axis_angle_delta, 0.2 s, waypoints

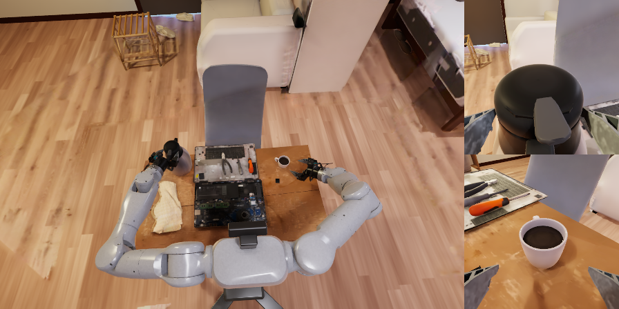R 503 -328 79, 60 62 -50, 72 -69 0, 83. L 560 343 214, 88 -26 -39, -27 -96 2, 79. Camera -90 40 1285, 50 -1 -87, -6 -100 -2

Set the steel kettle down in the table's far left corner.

right position: 0.0 -0.1 0.0; rotation: -0.43 0.62 -0.66 0.1
left position: -0.6 0.7 -1.0; rotation: 0.77 0.62 0.14 2.6; gripper: 8.3
